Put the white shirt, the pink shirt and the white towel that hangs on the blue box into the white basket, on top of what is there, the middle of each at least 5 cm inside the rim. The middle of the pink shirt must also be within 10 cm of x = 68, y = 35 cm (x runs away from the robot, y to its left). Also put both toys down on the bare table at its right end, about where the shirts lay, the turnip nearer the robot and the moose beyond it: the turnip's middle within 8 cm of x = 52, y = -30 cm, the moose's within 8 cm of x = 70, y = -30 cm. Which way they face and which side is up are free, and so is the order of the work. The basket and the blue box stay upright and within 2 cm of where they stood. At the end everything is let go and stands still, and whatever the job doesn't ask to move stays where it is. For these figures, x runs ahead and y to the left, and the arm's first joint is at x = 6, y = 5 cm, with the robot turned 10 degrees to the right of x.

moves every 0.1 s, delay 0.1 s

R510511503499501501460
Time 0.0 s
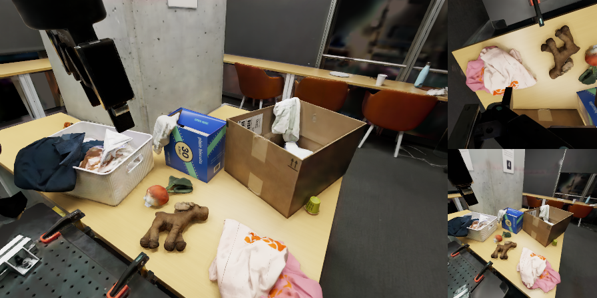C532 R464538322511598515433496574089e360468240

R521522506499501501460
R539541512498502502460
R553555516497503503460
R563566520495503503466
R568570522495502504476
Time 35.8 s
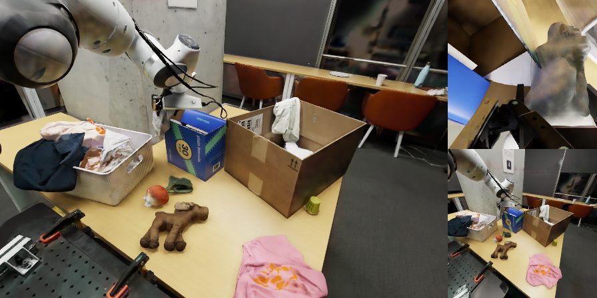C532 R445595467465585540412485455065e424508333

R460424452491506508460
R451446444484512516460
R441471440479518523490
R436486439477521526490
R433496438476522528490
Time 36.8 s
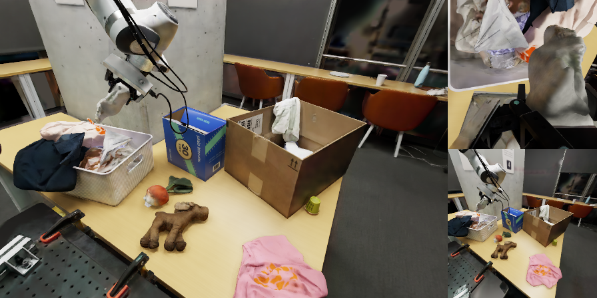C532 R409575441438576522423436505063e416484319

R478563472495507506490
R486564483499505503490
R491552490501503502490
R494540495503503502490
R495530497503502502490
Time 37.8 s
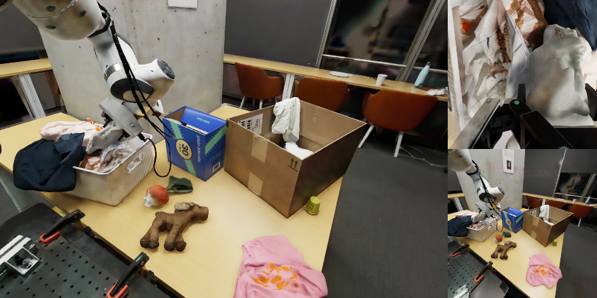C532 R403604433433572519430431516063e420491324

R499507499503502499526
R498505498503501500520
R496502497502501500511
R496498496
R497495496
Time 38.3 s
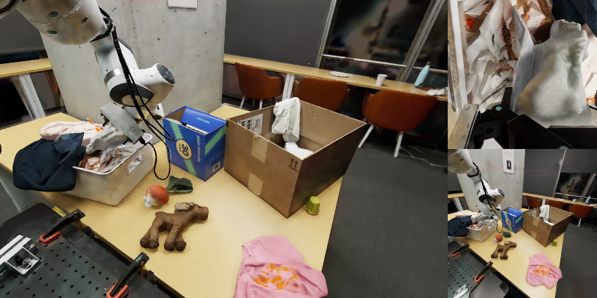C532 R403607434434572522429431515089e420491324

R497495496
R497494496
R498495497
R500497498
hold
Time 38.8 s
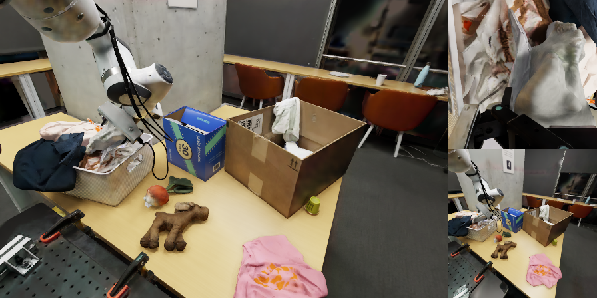C532 R402606433434572522429431515089e419490324

hold
R502501501
R502501501
R502501501
R502501501
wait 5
R510490498
R519479494
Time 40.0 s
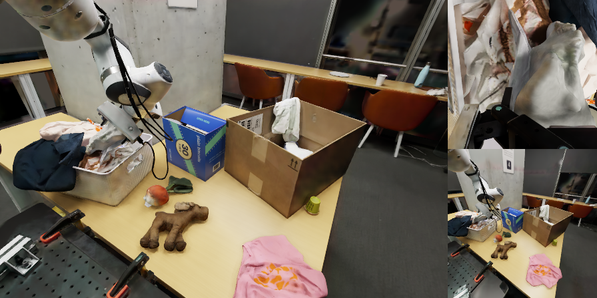C532 R402606433435572522429431515089e419489323

R536463487
R549449479
R563453468497502497460
R572464460494505494460
R574487452490509491460
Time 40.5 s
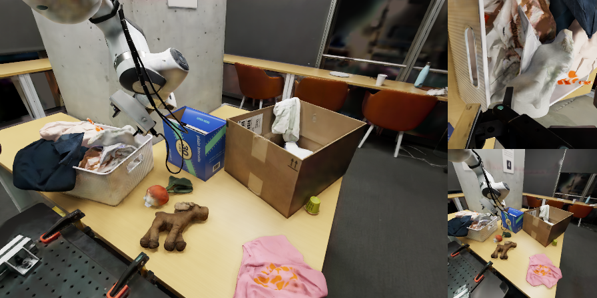C532 R419594429437573526429432517082e420485317

R572505446487511490468
R569517443485512489478
R568522444485513489487
R570523446486514488500
R571522448486515487500
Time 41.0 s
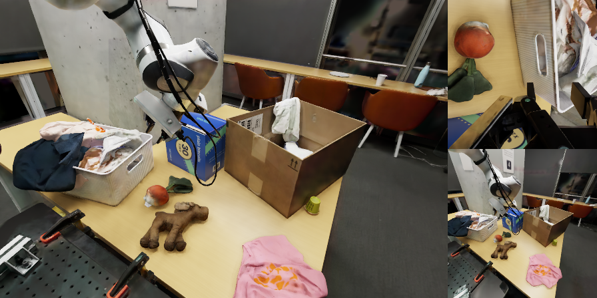C532 R449596412450583526426444537045e422480310

R572521448486515487500
R572521449487515487500
R572521450487515488500
R572522450487515488500
R574524452487515488500
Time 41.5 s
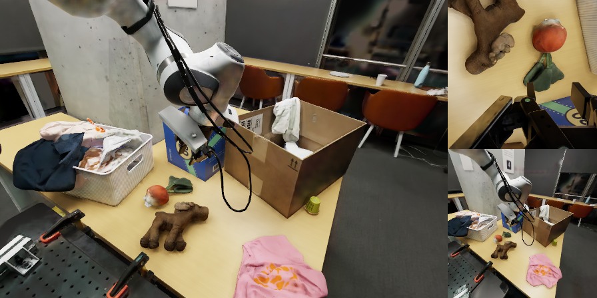C532 R479603393469593521429462559045e425481308

R575526454487515488500
R577527456487515488500
R579528458487515488500
R579528459487514488500
R578528461487514489500
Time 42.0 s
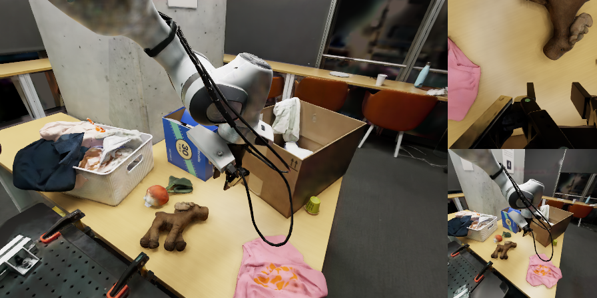C532 R507610374487598513439482577045e430484308

R570526467488512490500
R562524472489511491500
R542519484492507494500
R525514494494503496500
R513509500496501498500
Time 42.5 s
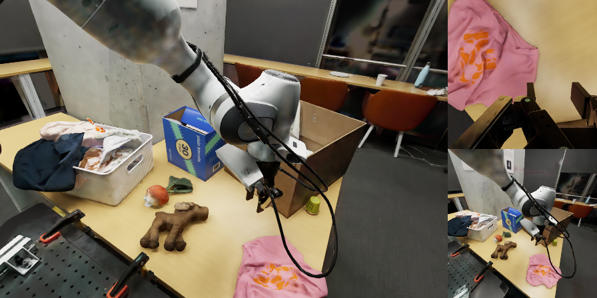C532 R528616361498600503450496586045e436492310

R508506501496500499500
R506505500496500499500
R504506499496500499500
R502506499497500500500
R501505499
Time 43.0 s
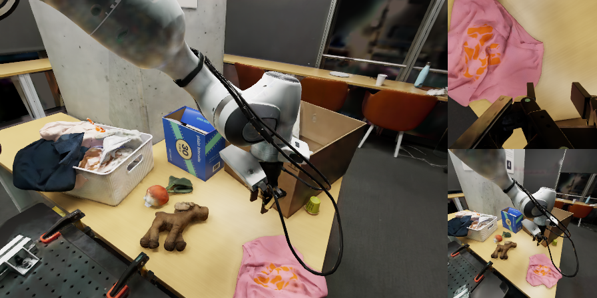C532 R530617362500600501451499587045e437494311

R500502499
hold
R498498499
R498498499
R499498499
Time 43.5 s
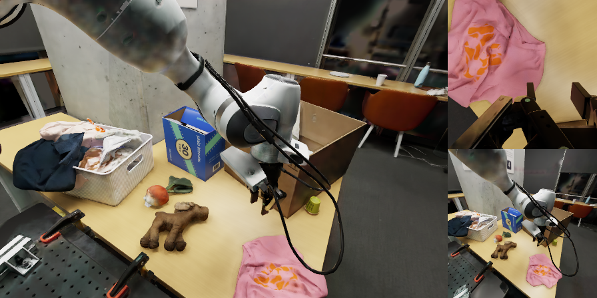C532 R531619362500600500450500587045e438496312

R499499498
R499499498
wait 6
R499514501
R499529502
R501555504
R504577507
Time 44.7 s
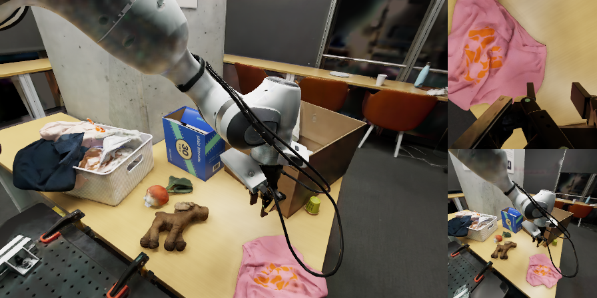C532 R530621361499600499451500587045e439498313

R508585509
R511584511502500498500
R512568512503501498500
R513552513504501498500
R513537513504501497500
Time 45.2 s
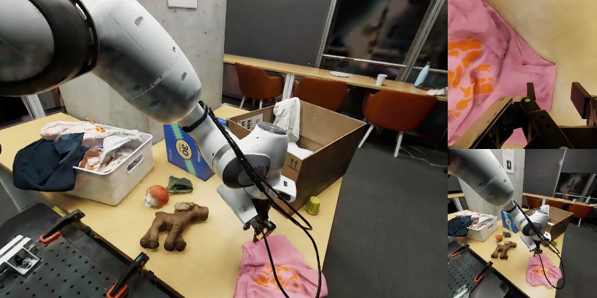C532 R528648360497600497450502586045e445512316

R512528512504502498500
R510524511504502498500
R509524511504502498500
R508520510504502498500
R507515510504502498500
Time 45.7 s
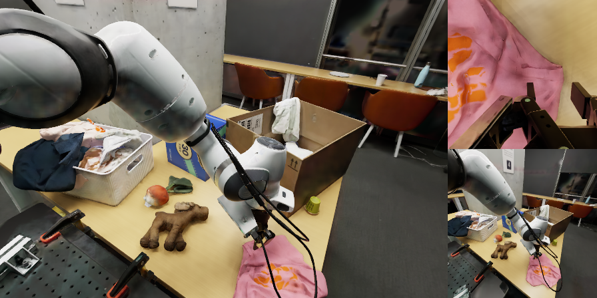C532 R530656361498600497449502586045e447520317

R507511510504502498500
R506508510504502498500
R506507509504502498500
R506507509504502498500
R504507506503501499500
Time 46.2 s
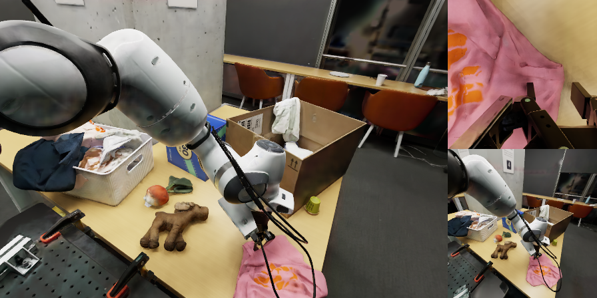C532 R530658362499600498450501587045e447522318

R503505504
R502503502
R501501501
hold
hold
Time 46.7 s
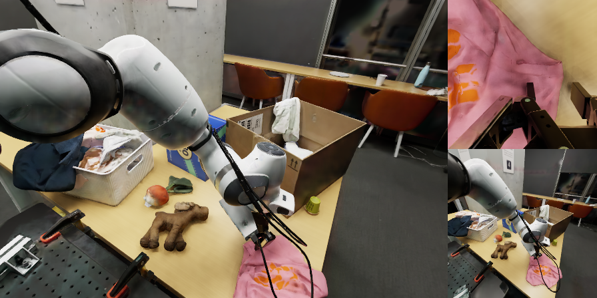C532 R531659363499600500452500587045e448523318

hold
R499501500500499500460
R499501500500499500460
R499501500500499500460
R496502500500499501467
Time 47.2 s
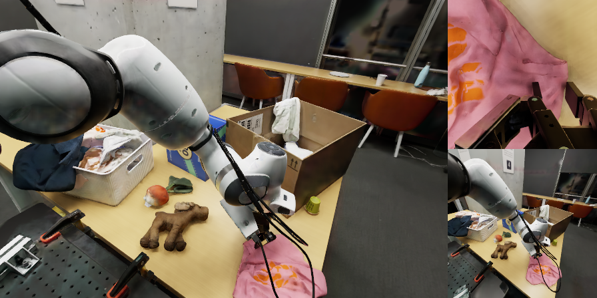C532 R532659363500600501451499587029e448523318

R496503496499500501477
R498504493498500500486
R499503492498500500491
R499503492498500500491
R499503492498500500491
R499503493
R498503493
R498503493
R498503494
R498503494
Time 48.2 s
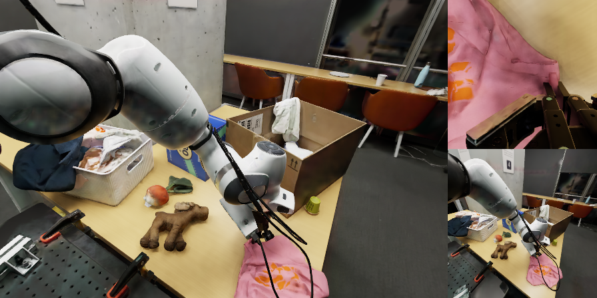C532 R532659364500600501451499587009e448523318

R498503494
R498503494
R498503494
R498503494
R498503495
R498503495
R497503495
R497503495
R497503495
R497503495
R497503495
R497503495
R497494495
R497485495
R496467495499497500491
R495449496499495500491
R494432498499494501491
R492419500499493501491
R488408500498491501491
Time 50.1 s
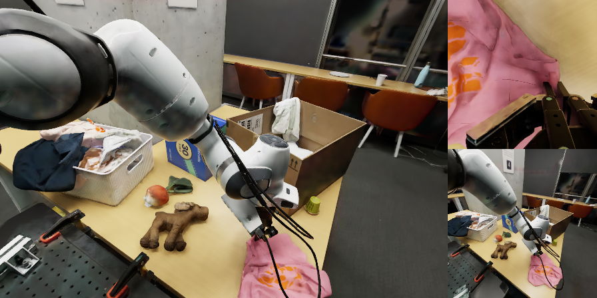C532 R533651364501600502448499585009e447518316

R486401499498490501491
R483393497497489501491
R482388496497488501491
R478386497497487501491
R474386499497486501491
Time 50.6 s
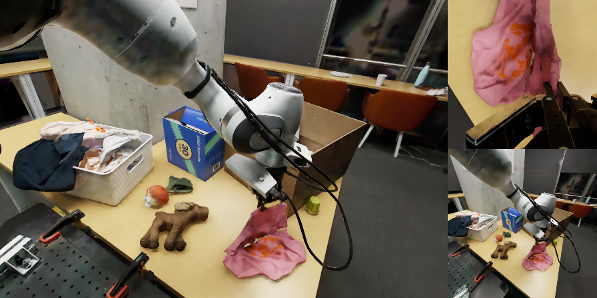C532 R534619366500600502438498578009e440499312

R461392505497485501491
R450398512497484500491
R435410521497485500491
R425419526497485499491
R417432529497486499491
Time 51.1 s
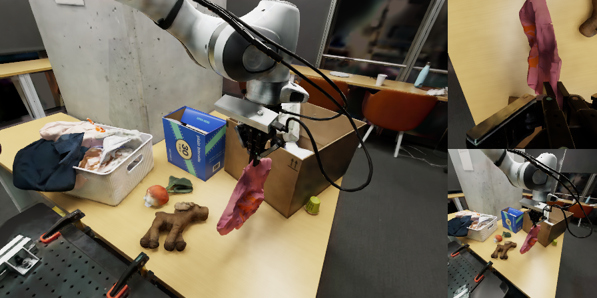C532 R522586373499600502425498566009e428482306

R414440530497487499491
R412447530497489499491
R412451530497490498491
R413452529497491498491
R415453529497491497491
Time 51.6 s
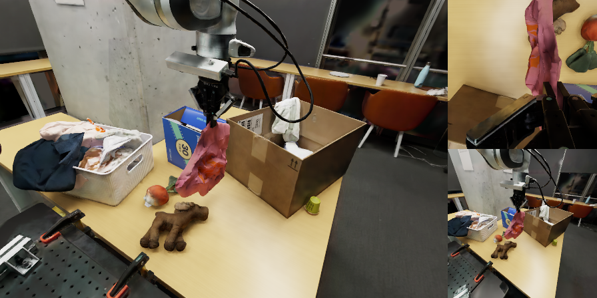C532 R492569391497600502414496550009e414472304

R416452528497491497491
R418452529498491496491
R419454529498491496491
R419456529498492496491
R419460530497492497491
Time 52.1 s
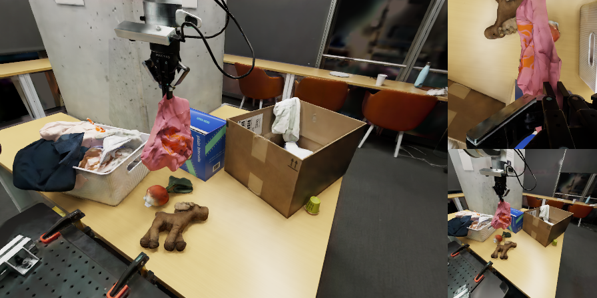C532 R459557408496600502407496536009e404468303

R420463532497493497491
R420470534497496501491
R420475535497499505491
R420484537497502508491
R417491540497503510491
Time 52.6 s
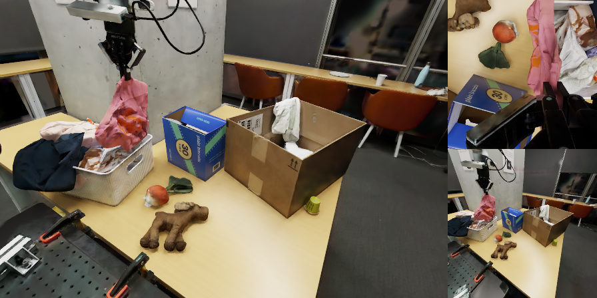C532 R426550421492600500404492526009e398469306

R415499539497503512491
R413503539497503513491
R414512534497503515491
R415519531496503517491
R419529528496503517491
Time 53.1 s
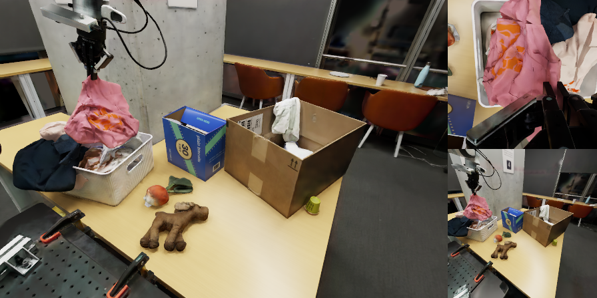C532 R394556435475597498406476526009e396475317

R422536528497503517491
R428543528498503516491
R431546527498504516491
R440546525499503513491
R447544523500503510491
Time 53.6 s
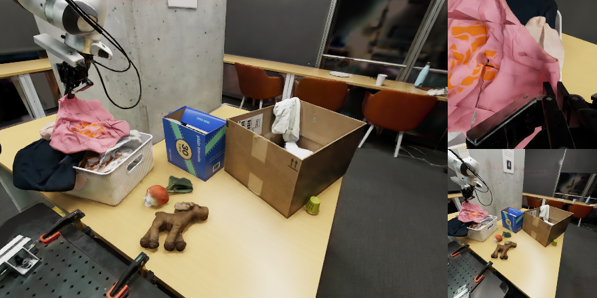C532 R366577442454588494414457528009e396486329

R453543522500502508491
R456542520501501507491
R460539519501500506491
R464537519501500506491
R474521516501500504491
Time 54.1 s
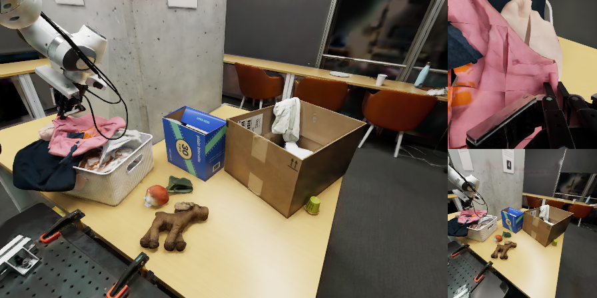C532 R350599446445583493420449531009e395498339

R482508514502500502491
R488503509
R491503507
R491503506
R492503505
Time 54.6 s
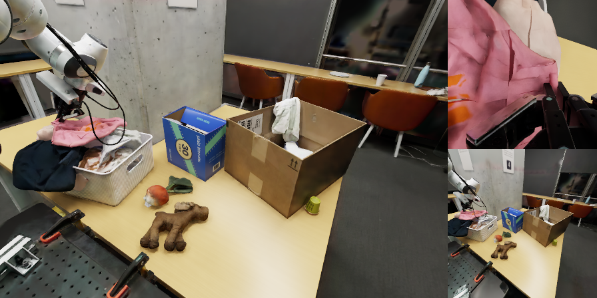C532 R347602449442581494421447531009e395502342

R492503505
R492503505
R492502505
R492502505
R492502504
R492502504
R493502504
R493502504
R493502504
R493502504
R493502504
R493502504501500499535
R493502503501500499535
R494502503501500499534
R497502500500499500525
